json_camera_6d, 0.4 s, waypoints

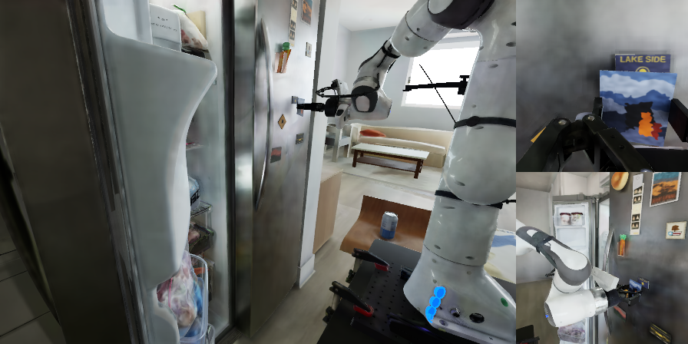R 188 -282 1078, -83 -16 53, 55 -17 82, 64. Camera 1241, 3 -95 -30
{"arm": {"position": [0.188, -0.282, 1.078], "rotation": [0.044, -0.972, -0.233, 0.551, -0.170, 0.817], "gripper": 0.064}}

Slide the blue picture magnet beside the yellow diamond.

{"arm": {"position": [0.173, -0.234, 1.116], "rotation": [0.051, -0.964, -0.262, 0.562, -0.189, 0.805], "gripper": 0.048}}
